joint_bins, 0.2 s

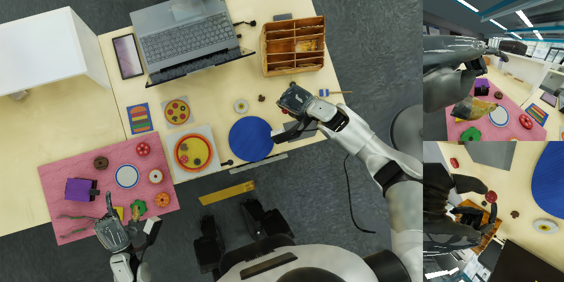R joints -42 -33 49 -72 50 21 -4, 429 -260 60, 1 0 -100, 84 54 0, 24, tips 28 111 125, 18 142 135, 2 107 74, -20 110 78, -39 109 74. L joints 15 25 -7 -105 -47 30 3, 324 338 190, 69 -27 -67, -70 -47 -53, 96, tips 56 -84 126, 70 -188 119, 28 -105 68, 7 -114 72, -12 -119 68. Camera 348 44 1263, 6 -2 -100, -34 -94 0

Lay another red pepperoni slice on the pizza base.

129 136 129 117 128 139 142 20 128 128 128 128 128 128 128 128 128 128 128 128 128 128 128 128 128 128 128 128 128 128 255 128 128 128 128 128 128 128 128 128 128 128 128 128 128 128
